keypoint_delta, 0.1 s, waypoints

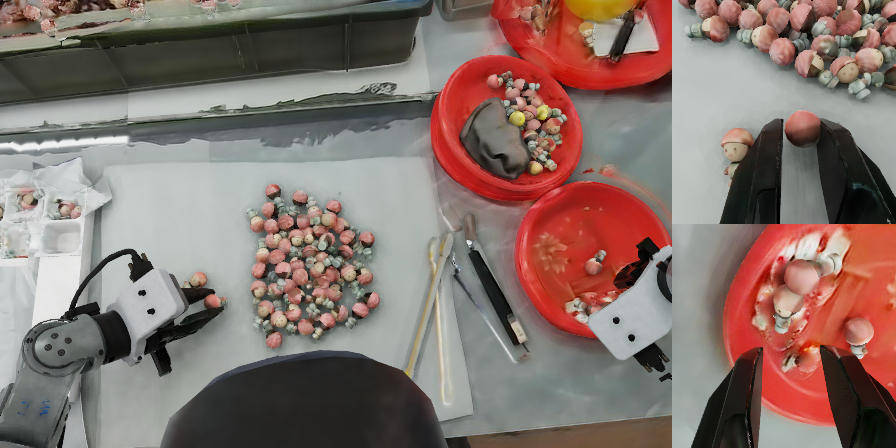R 329 630 115, 5 100 7, -59 -2 81, 30. L -142 648 107, 71 59 38, 48 -1 -88, 17. Camera 675, 0 95 30, 100 0 0

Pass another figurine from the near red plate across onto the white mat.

R499510498497498503505500490 L500501500492499514508498485
